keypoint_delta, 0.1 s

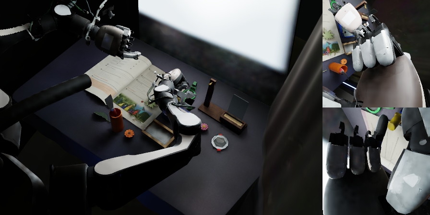R 75 1086 894, 8 100 -1, -9 -1 -100, 28, tips 22 95 74, 24 43 80, 9 71 10, 26 66 -2, 39 65 -17. L -122 856 950, 28 94 21, 81 -12 -57, 88, tips 34 -121 79, 29 -6 84, 25 -66 19, 40 -65 2, 52 -63 -12. Camera 1119, 0 79 62, 100 0 0

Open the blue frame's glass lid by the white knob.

R499498500501499508499500493i500499500 L500500500505499496495501503t500500500i500499500
